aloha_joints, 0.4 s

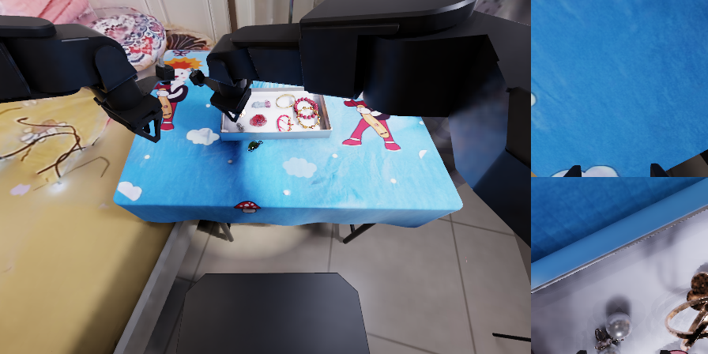R joints -78 -8 104 -45 -80 10 68, 651 101 51, 12 2 -99, 92 -39 11, 28. L joints 89 -54 -107 106 90 18 -71, 522 265 122, 0 0 -100, -56 -83 0, 29. Torso joints 160. Base. Camera 217 26 469, 50 -1 -87, -1 -100 0
[1.551, -0.939, -1.876, 1.841, 1.569, 0.306, -1.248, 0.29, -1.355, -0.131, 1.814, -0.792, -1.395, 0.178, 1.179, 0.28, 0.160, 0.000, 0.000, 0.000]

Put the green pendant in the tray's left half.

[1.555, -0.939, -1.878, 1.841, 1.569, 0.306, -1.246, 0.30, -1.388, -0.047, 1.747, -0.951, -1.413, 0.030, 1.273, 0.30, 0.160, 0.000, 0.000, 0.001]
